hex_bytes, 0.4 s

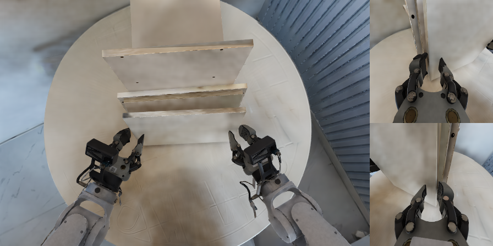R 122 758 83, -50 24 83, 87 13 48, 27. L -137 752 71, 42 25 87, 91 -10 -40, 27. Camera 896, -1 99 14, 100 1 0

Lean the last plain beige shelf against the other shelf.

7FF7F98047FA7EC80DD2680080480280980280CD20
